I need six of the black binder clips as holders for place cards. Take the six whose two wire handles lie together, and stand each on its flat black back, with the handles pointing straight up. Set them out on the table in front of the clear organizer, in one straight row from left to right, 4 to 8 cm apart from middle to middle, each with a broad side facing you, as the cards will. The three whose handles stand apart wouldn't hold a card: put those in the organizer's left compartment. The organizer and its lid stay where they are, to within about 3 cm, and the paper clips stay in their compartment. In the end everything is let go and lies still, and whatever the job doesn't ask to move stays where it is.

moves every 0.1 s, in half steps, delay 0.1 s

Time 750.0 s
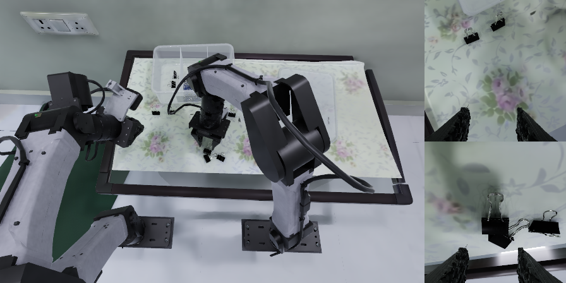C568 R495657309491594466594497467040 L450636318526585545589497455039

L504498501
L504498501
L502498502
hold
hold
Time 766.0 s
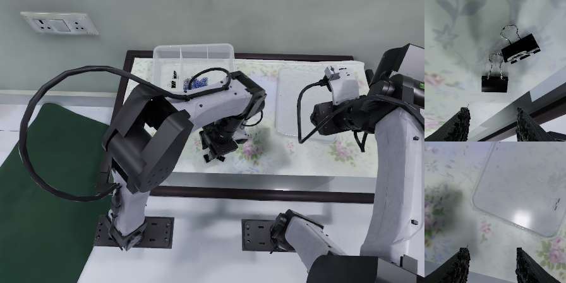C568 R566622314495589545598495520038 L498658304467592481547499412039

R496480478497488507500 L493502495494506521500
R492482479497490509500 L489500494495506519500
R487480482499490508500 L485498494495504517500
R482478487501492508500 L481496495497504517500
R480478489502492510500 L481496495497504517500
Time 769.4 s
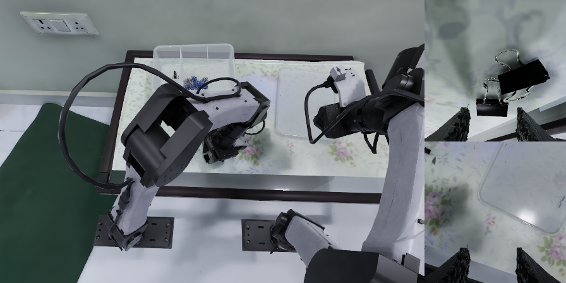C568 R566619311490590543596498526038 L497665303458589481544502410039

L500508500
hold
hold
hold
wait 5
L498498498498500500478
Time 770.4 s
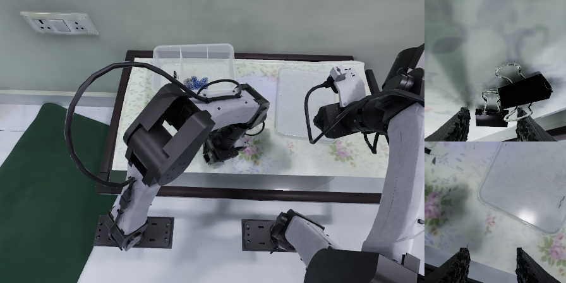C568 R566619311490590543596498526038 L497667303458589481544502410039

L498498498498500500478
L500498498498500500489
L500498498498500500494
L500498498498500500494
L500498498498500500494
L500484498500500500504
L500468498
L500442498
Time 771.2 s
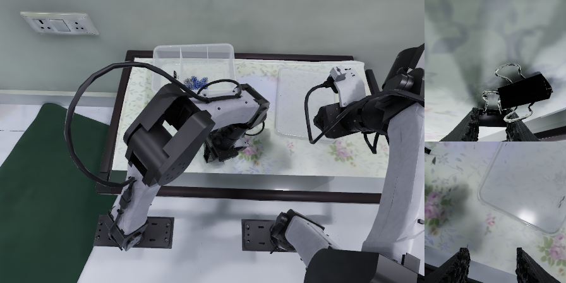C568 R566619311490590543596498526038 L497667303458589481544502410023

L500416498
L502422502
L500436500
L497450496
L500458498
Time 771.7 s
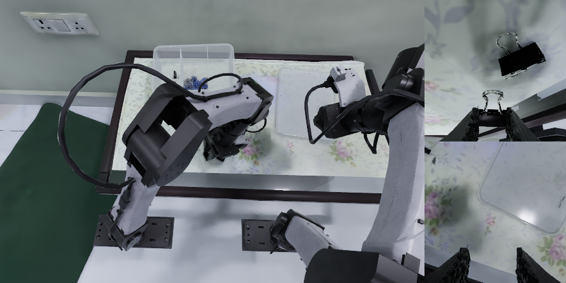C568 R566619311490590543596498526038 L497661303456587479544501410023

L502460502503500495500
L505466503503500495500
L505478503
L500492500
hold
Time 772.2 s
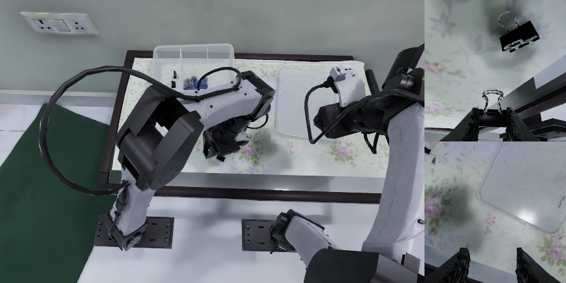C568 R566619311490590543596498526038 L497656303457588481544502410023

hold
L502504500
L502504500
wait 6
L496504511506490489500
L492504522512482476500
L491506532521476466500
L495504543527470459500
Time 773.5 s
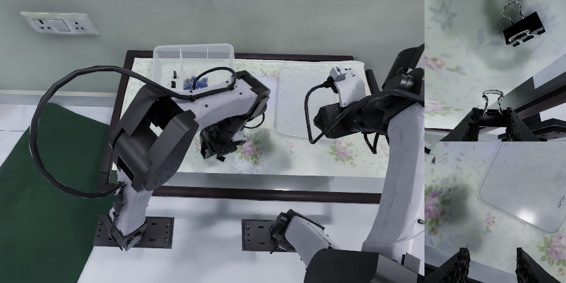C568 R566619311490590543596498526038 L494656303461590480547501412023

L506508550531470456500
L513512551531470456500
L515514552533468456500
L516512556535468455500
L516510558539466457500
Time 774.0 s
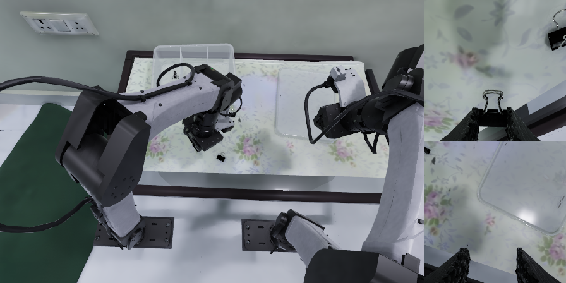C568 R566619311490590543597498526038 L490656309483598489562502422024

L519506564541466456500
L519504566544466458500
L520502570546466458500
L518498572548466459500
L519496576548464459500
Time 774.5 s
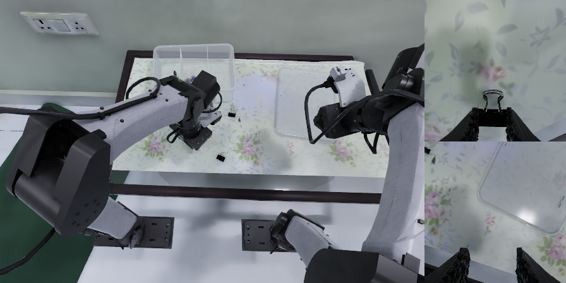C568 R566619311490590543597498526038 L487657314502600506576503435024

L520492580552464459500
L518488584554464460500
L516484584556466462500
L515478589559464464500
L512472591561464465500
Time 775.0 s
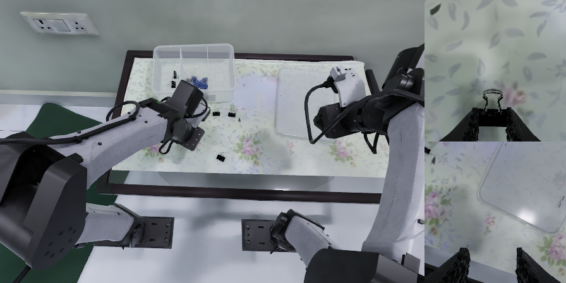C568 R566619311490590543597498526038 L485660319513596525586502449024

L508468594564462469500
L502464597566462470500
L501458599568460472500
L496454598571460474500
L497448600573460473500
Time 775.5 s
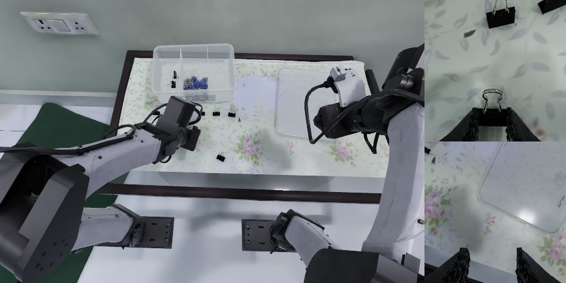C568 R566619311490590543597498526038 L483662326516584551594503466024

L496448596573460475500
L493450592573460477500
L490450587572460480500
L492444583574460479500
L498450569563470479500
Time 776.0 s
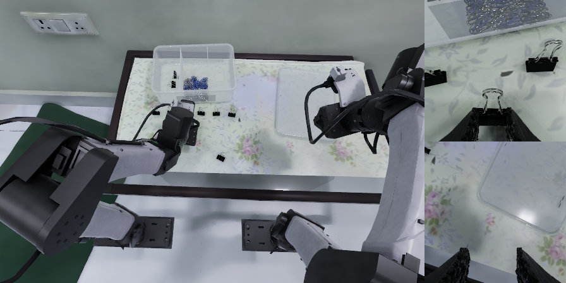C568 R566619311490590543597498526038 L479663335508568573598506484024

L501462553550478481500
L502470538537484481500
L503476528530488483500
L504482522526492485500
L503488516522492486500
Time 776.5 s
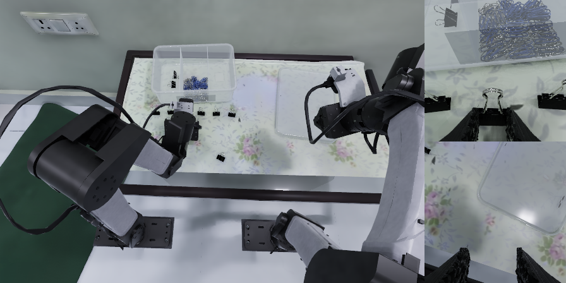C568 R566619311490590543597498526038 L478663343502552585600505495024

L502494514518494489500
L499500508514494489500
L499504504513494492500
L498504502511494492500
L498504498507494495500
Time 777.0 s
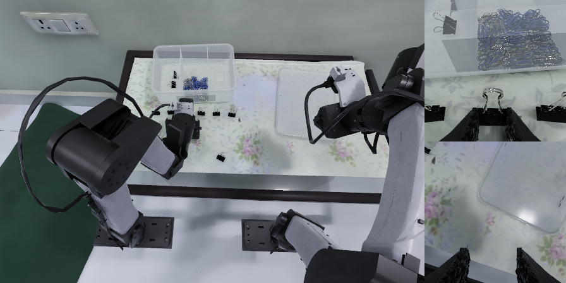C568 R566619311490590543597498526038 L479664345503547588600502496024

L495504497505496495500
L495504497505496495500
L497504496505496495500
L497504496505496495500
L497502496503496495500
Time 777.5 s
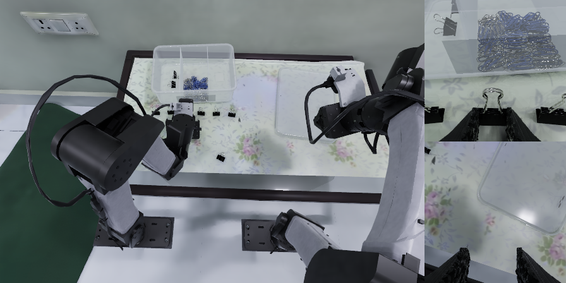C568 R566619311490590543597498526038 L479664345503546589600502496024

L497502496
L497502496
hold
hold
hold
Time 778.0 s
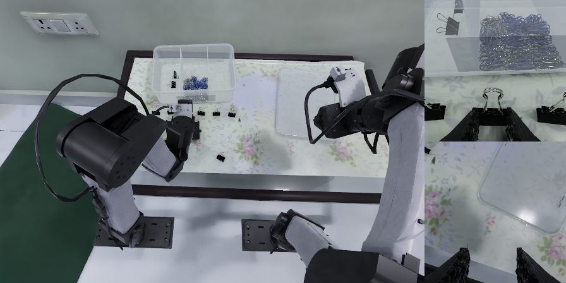C568 R566619311490590543597498526038 L479664345502544590600500498024

hold
L498502500500500500516
L498502500500500500516
L500498502500500500511
L501496504
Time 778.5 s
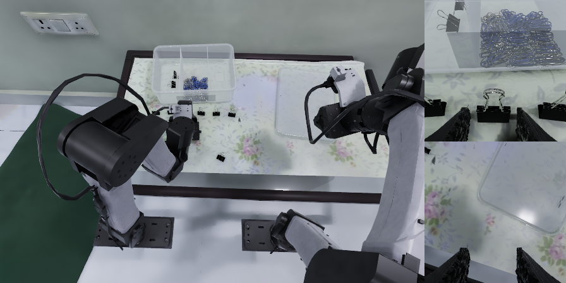C568 R566619311490590543597498526038 L479664344502545589600500498038

L500496502
L500496502
L500454502494502501500
L502410502488506500500
L516404489474512500500
L535416480467518497500
L543474452450520504500
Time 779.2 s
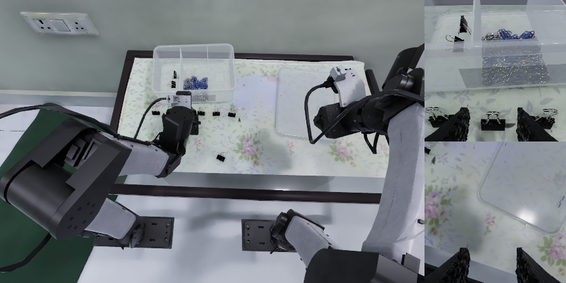C568 R566619311490590543597498526038 L479654344502548588600501497039

L546516425439524508500
L554522414439524508500
L559506415444524505500
L560490421450522502500
L560484423452520502500
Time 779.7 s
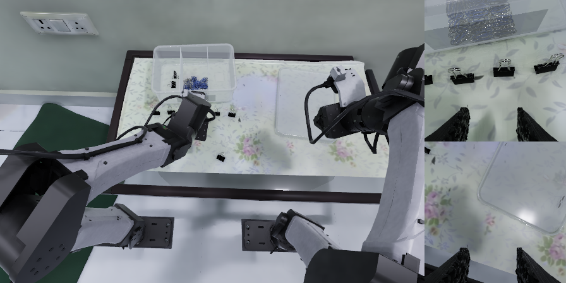C568 R566619311490590543597498526038 L488654332508576564598504483039

L560484421452520504500
L559488419450520506500
L555498418449518509500
L549502419449516511500
L534500435461512507500
